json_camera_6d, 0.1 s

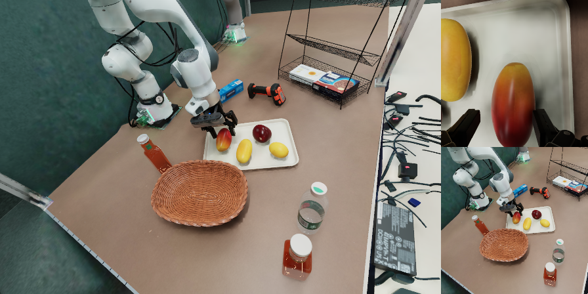R 17 -48 835, 32 64 69, -94 12 33, 68. Camera 635, -21 -65 -73
{"arm": {"position": [0.017, -0.048, 0.835], "rotation": [-0.131, 0.758, -0.640, -0.937, 0.117, 0.329], "gripper": 0.068}}

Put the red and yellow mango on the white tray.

{"arm": {"position": [0.004, -0.075, 0.808], "rotation": [-0.132, 0.758, -0.639, -0.937, 0.115, 0.330], "gripper": 0.068}}
